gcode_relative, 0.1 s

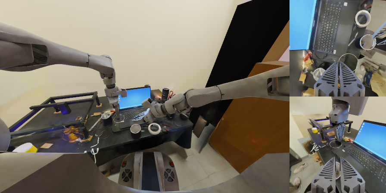R 197 98 168, 28 73 -62, 94 -35 0, 18. L 268 247 153, 0 0 -100, -89 -46 0, 3. Base. Camera -236 26 613, 86 0 -51, 0 -100 0

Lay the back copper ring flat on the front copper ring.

T1 G91 G1 X0.0 Y0.0 Z0.0 A0.0 B0.0 C0.0 S18.2
T2 G91 G1 X3.0 Y-13.4 Z0.0 A0.1 B-0.1 C-1.2 S1.2
